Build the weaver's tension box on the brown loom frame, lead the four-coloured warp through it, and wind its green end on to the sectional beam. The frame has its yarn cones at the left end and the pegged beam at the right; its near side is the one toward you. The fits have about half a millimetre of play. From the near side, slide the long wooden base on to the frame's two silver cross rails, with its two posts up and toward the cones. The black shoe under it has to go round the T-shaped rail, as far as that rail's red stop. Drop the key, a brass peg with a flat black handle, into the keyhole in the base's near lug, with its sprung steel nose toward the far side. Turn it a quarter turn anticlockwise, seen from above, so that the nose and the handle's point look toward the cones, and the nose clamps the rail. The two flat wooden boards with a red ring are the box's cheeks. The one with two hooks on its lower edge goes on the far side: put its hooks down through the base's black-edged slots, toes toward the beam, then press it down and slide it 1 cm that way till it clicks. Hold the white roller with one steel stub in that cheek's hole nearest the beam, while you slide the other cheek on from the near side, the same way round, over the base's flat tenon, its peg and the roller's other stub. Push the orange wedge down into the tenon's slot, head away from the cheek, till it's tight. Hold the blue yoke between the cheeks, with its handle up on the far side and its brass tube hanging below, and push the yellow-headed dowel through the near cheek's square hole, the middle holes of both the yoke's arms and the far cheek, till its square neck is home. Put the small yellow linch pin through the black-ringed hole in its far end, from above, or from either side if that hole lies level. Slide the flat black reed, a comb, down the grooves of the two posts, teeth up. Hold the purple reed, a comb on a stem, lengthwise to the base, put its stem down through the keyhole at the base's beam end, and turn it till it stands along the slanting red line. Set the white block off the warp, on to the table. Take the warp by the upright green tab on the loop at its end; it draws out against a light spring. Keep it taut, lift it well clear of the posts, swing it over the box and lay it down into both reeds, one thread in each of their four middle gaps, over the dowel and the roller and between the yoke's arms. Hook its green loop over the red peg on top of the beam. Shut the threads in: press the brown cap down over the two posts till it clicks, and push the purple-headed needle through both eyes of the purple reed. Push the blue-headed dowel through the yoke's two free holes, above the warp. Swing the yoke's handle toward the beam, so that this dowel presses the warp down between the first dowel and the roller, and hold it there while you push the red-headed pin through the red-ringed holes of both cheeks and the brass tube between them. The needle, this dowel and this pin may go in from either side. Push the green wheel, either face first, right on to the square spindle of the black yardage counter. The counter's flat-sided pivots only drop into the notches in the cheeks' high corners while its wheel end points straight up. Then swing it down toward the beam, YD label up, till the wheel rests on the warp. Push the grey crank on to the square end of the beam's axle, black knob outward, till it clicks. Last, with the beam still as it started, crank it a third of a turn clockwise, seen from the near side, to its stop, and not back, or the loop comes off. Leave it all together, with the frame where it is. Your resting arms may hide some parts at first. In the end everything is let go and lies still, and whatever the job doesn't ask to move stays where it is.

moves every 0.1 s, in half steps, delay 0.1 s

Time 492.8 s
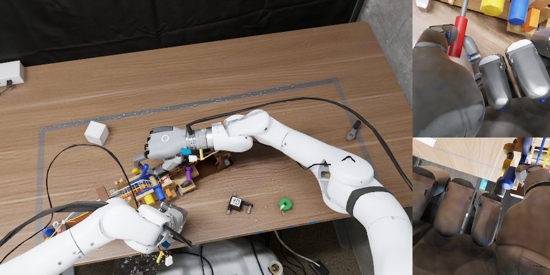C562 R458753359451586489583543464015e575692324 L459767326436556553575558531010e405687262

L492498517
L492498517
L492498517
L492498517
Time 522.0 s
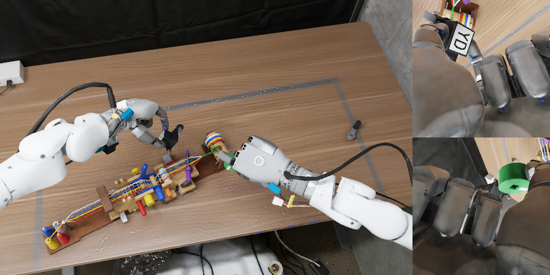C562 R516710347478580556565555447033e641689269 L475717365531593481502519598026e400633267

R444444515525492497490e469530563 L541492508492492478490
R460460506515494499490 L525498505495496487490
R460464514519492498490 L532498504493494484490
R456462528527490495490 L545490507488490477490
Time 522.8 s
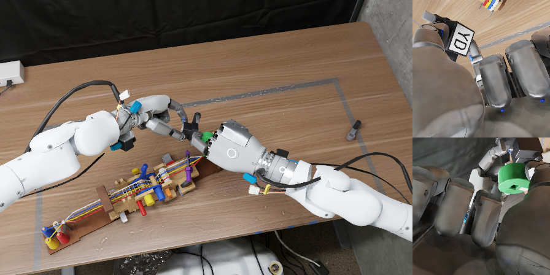C562 R502698356476559577573564474033e633695284 L489713368558578476497531595026e401637272

R491506525509496498490 L522500502496496491490
R495510524 L511502498
R499508524 L507500497
R498506518 L504500499
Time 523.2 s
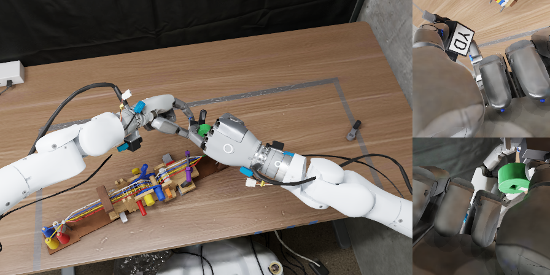C562 R501699360475556579574564478033e631696286 L492713368562575476496533594026e402639273

R499504514 L504500499
R499504514 L504500499
R499504514
R499506514
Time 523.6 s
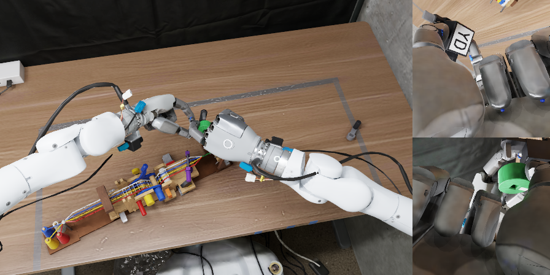C562 R501700363475556579574564478033e631697287 L492713368562575476497533594026e402639274

R498502510
R497500504
hold
hold
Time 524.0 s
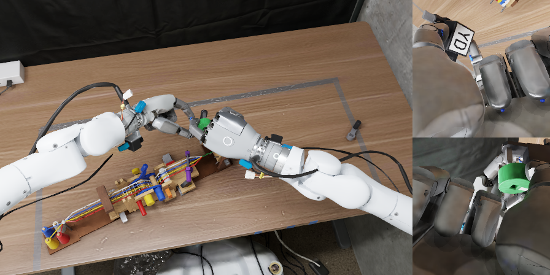C562 R501701364475556579574564478033e630697288 L492713368562575476497533594026e402639274

hold
R499500506499498496490
R500502512498498491490
R500498518500498488490
R499496514500498490490
R498494508
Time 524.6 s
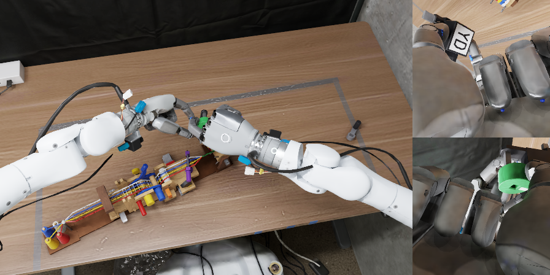C562 R501701366478559578579558478033e629695291 L492713368562575476497533594025e402639274

R499496504
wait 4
R500500502
R501500504
hold
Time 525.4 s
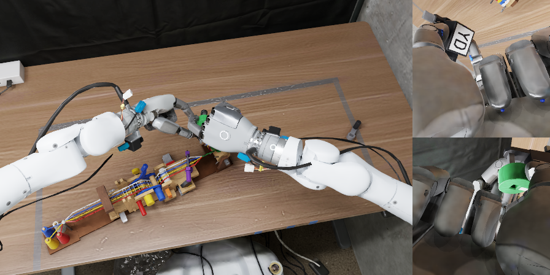C562 R501701367478559578579558478033e628695292 L492713368562575476497533594025e402639274

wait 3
R500498500
R500496500
hold
hold
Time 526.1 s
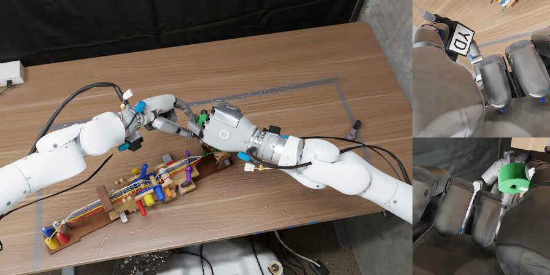C562 R501701367478559578579558478033e628695293 L492713368562575476497533594025e402639274

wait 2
R502502502500500498490
R501502504
R501504506
R501504506
R499504506
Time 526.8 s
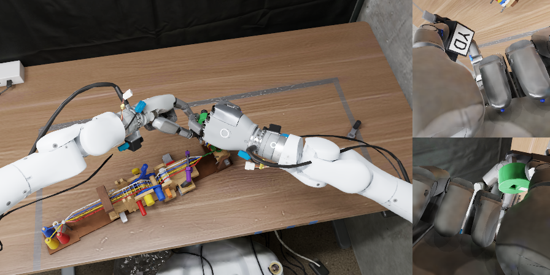C562 R501701368479559578579557478033e628695293 L492713368562575476497533594025e402639274

R499504506
R500506510
R499508514
R500506510
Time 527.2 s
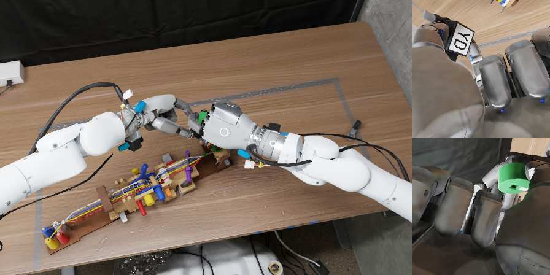C562 R501701370478559578579557479033e628695293 L492713368562575476497533594025e402639274

R501504504
hold
hold
R499504506
R498506510
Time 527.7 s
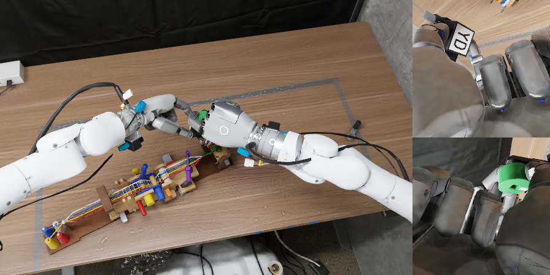C562 R501702370478559578579557479033e627695294 L492713368562575476497533594025e402639274

R500506512
R500506512
R500504510
R500504508
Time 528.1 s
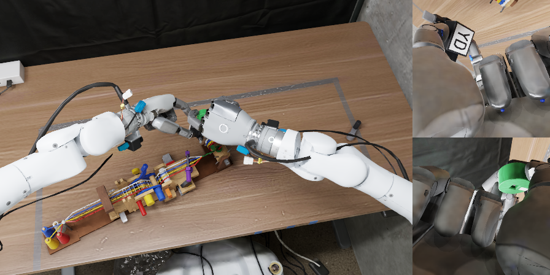C562 R500702372478559578579557479033e627695295 L492713369562575476496533594025e402639274

R501502506
R501502504
R501502504
R501502504
R501502504
R502502502
R504502503
R503502505
R502502502
R503502505
R505502507500502498490
R504502509
R506502509
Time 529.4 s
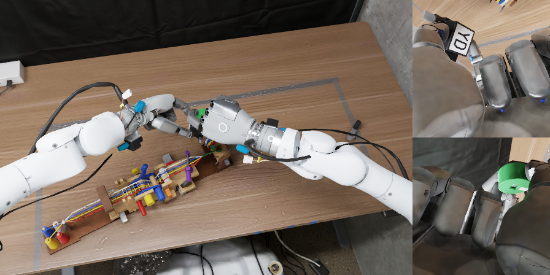C562 R500703372478559578580557479033e626695295 L492713369562575476496533594025e402639274

R506502509
R507502507
R507502507
R507502507
R507502507
R507502507
R505502507
R505502507
R507502507
R506502509
R506502509
R506502509
R507502507
R507502507
R507502507
R507502507
R507502507
R507500507
R507500507
R507502507
R507502507
R507502507
R506502511500504500490
R505502515
R507502518500506498490
R509504518500506498490 L503500496
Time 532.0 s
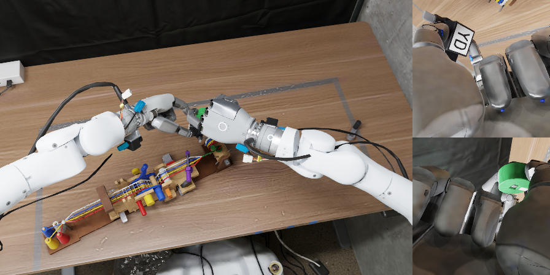C562 R500703373478559578579557479033e626696295 L491713369562575477496533594025e402639274

R509504516 L503500495
R509504516 L505500495
R511502517 L505500495
R511502515 L506500493
R511502515 L506500493
R511502515 L506500493
R511502515 L506500493
R511502515 L506500493
R508502510500504498514 L507500493
R503502505500502498512 L507500493
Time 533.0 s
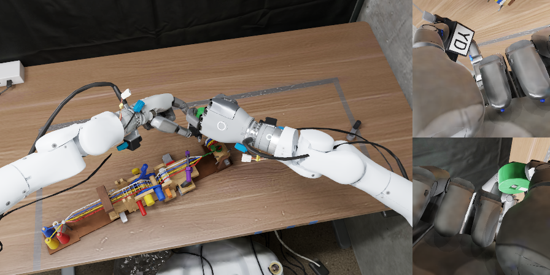C562 R500703373479559578579557479033e626696296 L491713369562575477495533594025e402639274

R502500502500500500509 L505500495
R497498495500498502514
R496496491500498500513 L495502505
R498496489500500500506 L495502503
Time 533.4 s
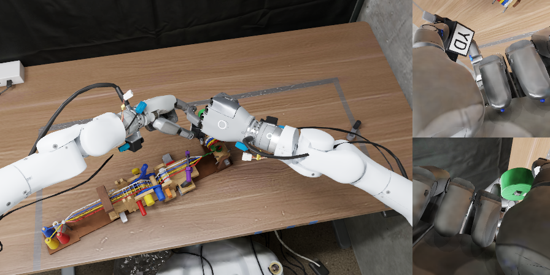C562 R500703374480559578580556478050e626696296 L493713368562575476497533594025e402639274

R498496489 L497500504
R497498493
R499500496
hold
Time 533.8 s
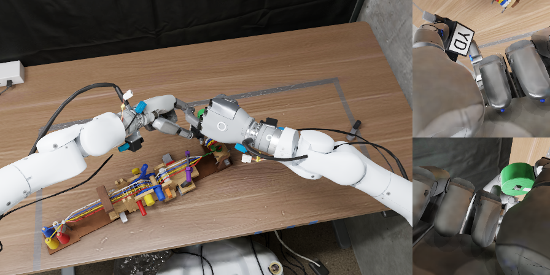C562 R500703373480559578580556478050e627695295 L492713368562575476497533594025e402639274

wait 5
R500488471
R499478445
R519474438494500507500
R542478445487504512500
R536490473493504507500
